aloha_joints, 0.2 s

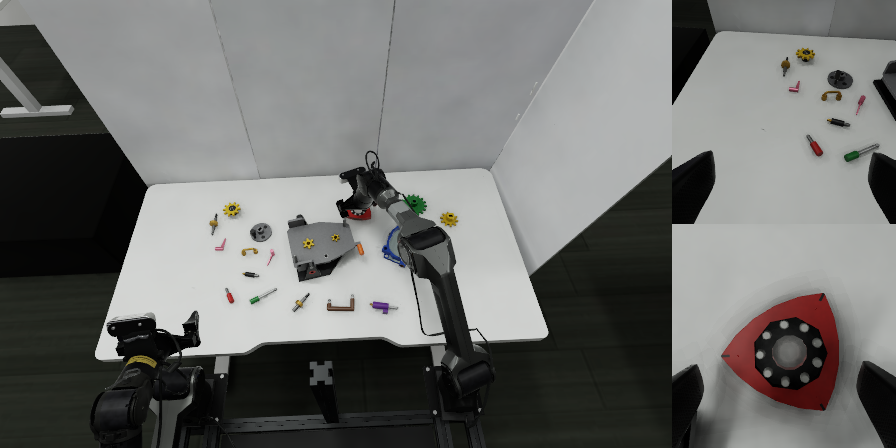R joints 23 142 -119 -2 55 0, 526 -107 45, 31 12 -94, 36 -93 0, 99. L joints 1 -1 -26 3 63 -5, 109 317 235, 83 7 -55, 10 -100 2, 99. Camera -154 -43 970, 56 1 -83, -2 -100 -2
[0.021, -0.010, -0.461, 0.056, 1.097, -0.088, 1.00, 0.398, 2.471, -2.082, -0.042, 0.955, -0.003, 1.00]

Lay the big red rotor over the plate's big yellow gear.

[0.021, -0.010, -0.461, 0.056, 1.097, -0.088, 1.00, 0.392, 2.527, -2.141, -0.038, 0.957, -0.009, 1.00]
